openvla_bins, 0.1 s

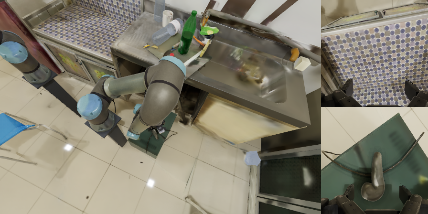R -39 176 1054, -9 45 89, -89 37 -27, 80. L -684 -712 742, 17 8 98, -83 -53 18, 88. Camera 1447, 9 -45 -89

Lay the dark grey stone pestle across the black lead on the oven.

129 127 126 128 128 128 233 128 128 128 128 128 128 255
